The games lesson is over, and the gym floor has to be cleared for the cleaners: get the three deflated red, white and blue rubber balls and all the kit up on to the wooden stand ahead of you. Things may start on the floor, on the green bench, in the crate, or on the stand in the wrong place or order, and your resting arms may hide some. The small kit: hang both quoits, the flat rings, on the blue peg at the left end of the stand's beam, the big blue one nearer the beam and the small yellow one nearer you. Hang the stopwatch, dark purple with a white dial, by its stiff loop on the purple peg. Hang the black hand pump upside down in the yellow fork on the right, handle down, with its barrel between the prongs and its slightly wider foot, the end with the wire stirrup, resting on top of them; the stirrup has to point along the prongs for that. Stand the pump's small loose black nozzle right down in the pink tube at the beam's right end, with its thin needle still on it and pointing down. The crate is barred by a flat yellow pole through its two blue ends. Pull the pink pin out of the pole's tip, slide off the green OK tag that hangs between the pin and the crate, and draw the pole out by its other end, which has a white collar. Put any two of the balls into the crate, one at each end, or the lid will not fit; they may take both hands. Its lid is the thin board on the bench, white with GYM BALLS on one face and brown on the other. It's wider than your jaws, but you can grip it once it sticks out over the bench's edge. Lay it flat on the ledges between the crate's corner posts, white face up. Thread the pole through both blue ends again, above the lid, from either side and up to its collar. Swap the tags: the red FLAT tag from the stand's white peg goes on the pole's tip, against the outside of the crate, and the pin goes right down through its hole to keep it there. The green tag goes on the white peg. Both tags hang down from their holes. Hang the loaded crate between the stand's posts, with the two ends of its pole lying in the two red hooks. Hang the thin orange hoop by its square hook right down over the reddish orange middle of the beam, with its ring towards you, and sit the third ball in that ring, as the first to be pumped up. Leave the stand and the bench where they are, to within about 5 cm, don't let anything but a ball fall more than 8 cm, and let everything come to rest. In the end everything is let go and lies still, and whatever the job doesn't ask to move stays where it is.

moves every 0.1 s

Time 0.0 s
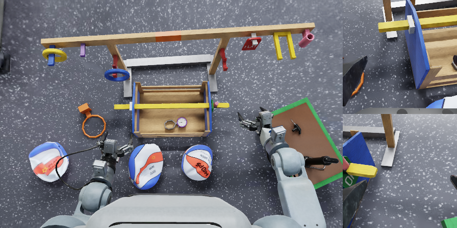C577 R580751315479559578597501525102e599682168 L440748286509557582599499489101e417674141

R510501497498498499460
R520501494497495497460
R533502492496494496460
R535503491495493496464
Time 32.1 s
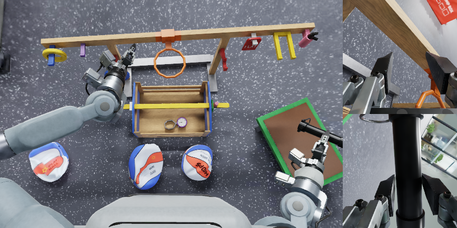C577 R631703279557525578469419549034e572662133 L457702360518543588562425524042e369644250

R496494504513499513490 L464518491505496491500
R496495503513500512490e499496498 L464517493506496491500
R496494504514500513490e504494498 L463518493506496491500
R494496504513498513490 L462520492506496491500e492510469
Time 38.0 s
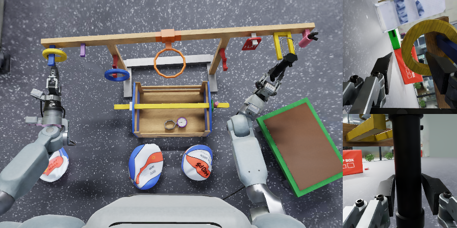C577 R608722352558482580581499441034e573707207 L376720350492500600526403502042e366666204

R498502514e506498515
R498500514
R498501508
R499501507
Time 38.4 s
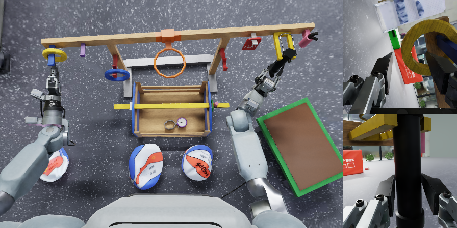C577 R608722356557482580581499442034e574707211 L376720350492500600526403502042e366666204

R499502507
R499501509
R499502506e505498508
R498505504e505498507
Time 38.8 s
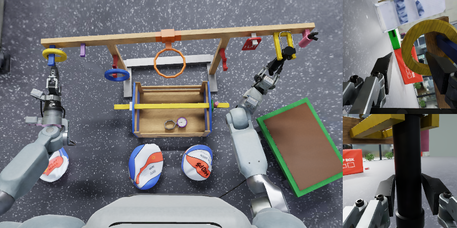C577 R608723359558483580581499441034e574706214 L376720350492500600526403502042e366666204

R498506502
R499508502
R500505501
R499502501
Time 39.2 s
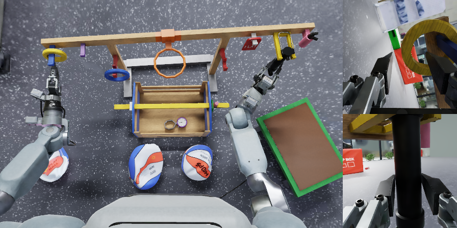C577 R608725359557482580581499441034e574706215 L376720350492500600526403502042e366666204

hold
hold
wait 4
R500500500501500501520 L501502505
R500500500501500501520 L502503510
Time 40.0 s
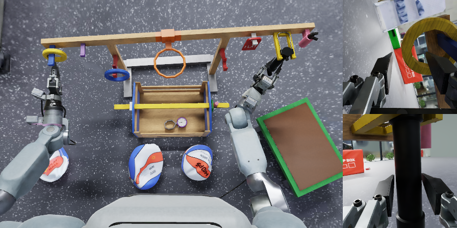C577 R607724360557482580581500442043e574706216 L377721351492500600525403502042e367667205

R500501500500500500516 L499502513
R501503499 L497501514
R501503499 L497500514
L497500514
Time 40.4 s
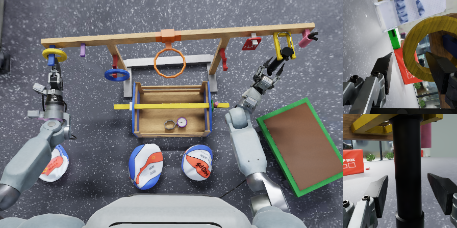C577 R608725360557482580581500442053e574706215 L377721357492500600525403502042e368670208

R495502492 L497500508500499500464
R489504485e503500488 L497501503500499500464
R483506479e502500483 L498501500500499500476
R481505477 L498501500500500500492
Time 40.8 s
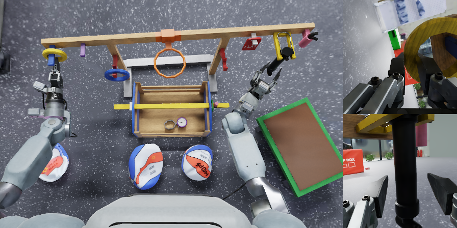C577 R604726353558482580581500441053e574706211 L377721358492500600525403502015e369671209

R483505479 L498500500500500500492
R484505482 L498500500500500501492
R490502490
R496501497
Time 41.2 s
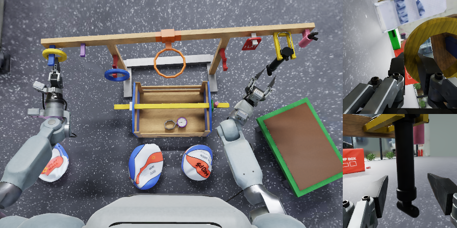C577 R599728348557482580581499442053e573707206 L377721358492500600525403502015e369670209

L499495500
L499490500
L501490495
Re507498502 L503493491
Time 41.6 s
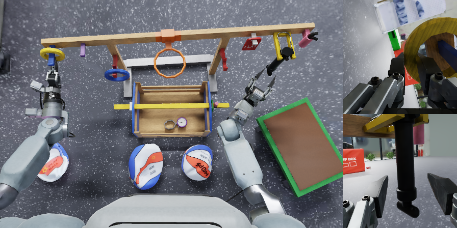C577 R599728347557482580581500442053e574707206 L376719357492500600526403502015e367668208

Re508498503 L504497483e497495486
L504498478e497494483
L503499475
L503499475
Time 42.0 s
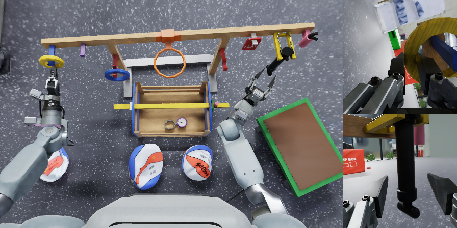C577 R599727348557482580581500442053e575706207 L376718348492500600526403502015e366665202

L503499485
L504500487
L502498486
L503499486e500498488
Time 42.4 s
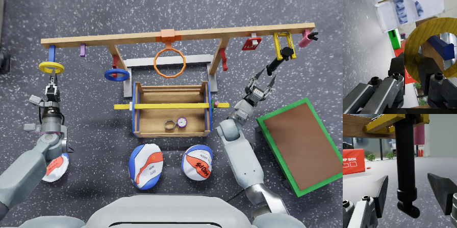C577 R599727348557482580581500442053e575706207 L377718342492500600526404502015e364662199

L503499490e502501489
L502499492
L502499492
L502499492
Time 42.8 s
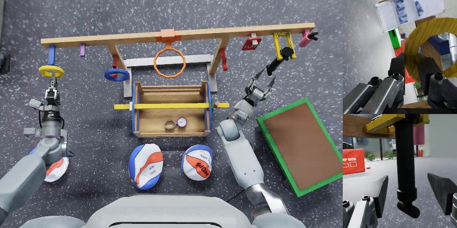C577 R599727348557482580581500442053e575706207 L377718339492500600526403502015e364661196

Re505498502 L502499493
Re506498502 L502499493
L502498494e502502492
L502498497e503503493
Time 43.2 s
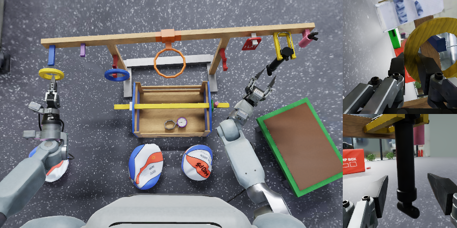C577 R599727348557482580581500442053e577706207 L377718336492500600526404502015e364661194

L501499499
L502499500
L502499500
L502499500
L502499500
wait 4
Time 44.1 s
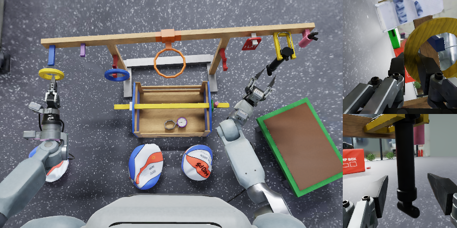C577 R599727348557482580581500442053e578705207 L378718336492500600526403502015e365661193

R494503495497495500487 L509500497499500498490
R488506491494489500487 L518499494498500498490
R483509485491486499491 L527497493498500497490
R480509484491484499500 L531497493497500497490
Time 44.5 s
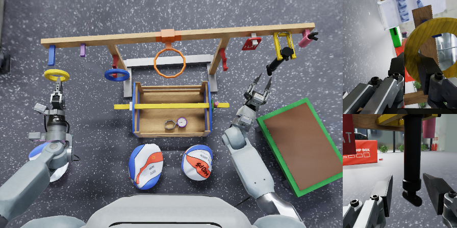C577 R594730344544490589589494455041e586701199 L385717334491503600523403505015e365661192

R479509484491483500500 L533498499e507512494
R480509483491483499500 L533499505499501500490e511520495
R479509483491483499500 L526498514501500501490
R480510483490484499500 L524497520503500502490
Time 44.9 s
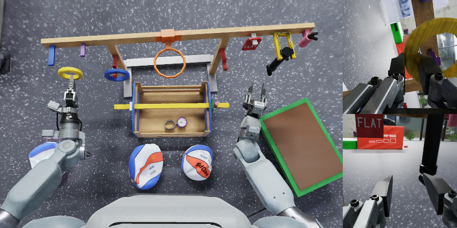C577 R587734338521502598597489479041e600691190 L398717338492504600524403505015e369669192

R480510484490484499500e526474484 L522499522504500502490
R479509484491483499500e525473488 L520501522504499502490e525536507
R482509483491484499500 L516500521504498501490e527535504
R483508484491484499500 L511500518504498500490
